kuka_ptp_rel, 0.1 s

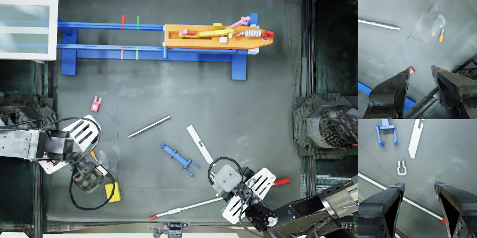R joints 35 -2 25 -21 66 86, -140 -159 123, 24 21 -95, 74 -67 4, 42. L joints -6 -22 31 -3 74 43, -33 216 176, -7 -9 -99, -65 76 -2, 31. Camera 10 -13 839, 2 0 -100, 0 -100 0

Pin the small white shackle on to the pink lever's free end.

R: PTP_REL {A1 1.45, A2 1.78, A3 0.05, A4 -1.27, A5 -1.55, A6 3.15}
R: GRIP(41.8)
L: PTP_REL {A1 -2.02, A2 0.05, A3 1.92, A4 0.27, A5 -1.51, A6 -0.46}
L: GRIP(31.1)
